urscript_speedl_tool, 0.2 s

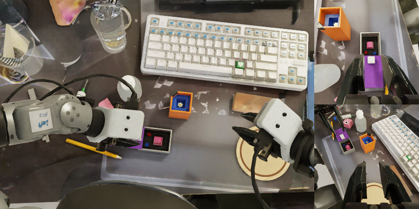R 148 585 103, -65 63 43, 56 1 83, 21. L -39 660 95, 65 75 -8, -13 1 -99, 27. Camera 729, 0 97 23, 100 0 0

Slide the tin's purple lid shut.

speedl(in_tool([0.000, 0.003, 0.001, 0.00, 0.00, 0.00]), a=5) # right
rq_move(190) # right
speedl(in_tool([-0.018, 0.005, 0.030, 0.02, -0.03, -0.04]), a=5) # left
rq_move(164) # left
